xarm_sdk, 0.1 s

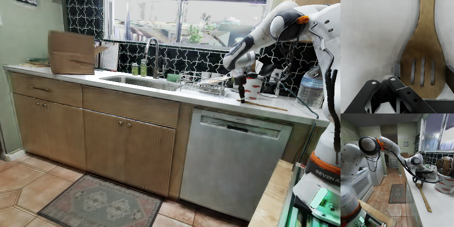R 469 443 11, 12 -32 -94, -94 -35 0, 62. Camera -698 110 266, 73 59 -33, 65 -75 10
arm.set_servo_cartesian([468.6, 443.3, 11.0, -179.9, -20.1, -69.4])
arm.set_gripper_position(604)

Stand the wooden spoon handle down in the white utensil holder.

arm.set_servo_cartesian([467.0, 441.3, 12.9, -180.4, -20.0, -69.4])
arm.set_gripper_position(220)
